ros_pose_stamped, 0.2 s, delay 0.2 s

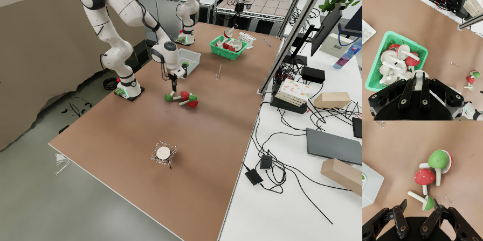R 376 -419 140, -7 17 -98, 47 -86 -18, 81. L 549 421 298, 9 -30 -95, 22 -92 32, 20. Camera 851 -1144 874, -31 51 -80, 87 48 -2
right_pose: {position: {x: 0.3758, y: -0.4194, z: 0.1405}, orientation: {x: -0.964, y: -0.247, z: 0.014, w: 0.092}}
right_gripper: {position: 0.0806}
left_pose: {position: {x: 0.5487, y: 0.4207, z: 0.2980}, orientation: {x: 0.980, y: 0.115, z: 0.027, w: 0.158}}
left_gripper: {position: 0.0196}

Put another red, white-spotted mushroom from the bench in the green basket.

right_pose: {position: {x: 0.3733, y: -0.4256, z: 0.1352}, orientation: {x: -0.966, y: -0.245, z: 0.015, w: 0.076}}
right_gripper: {position: 0.0801}
left_pose: {position: {x: 0.5578, y: 0.4309, z: 0.2962}, orientation: {x: 0.979, y: 0.107, z: 0.021, w: 0.171}}
left_gripper: {position: 0.0000}
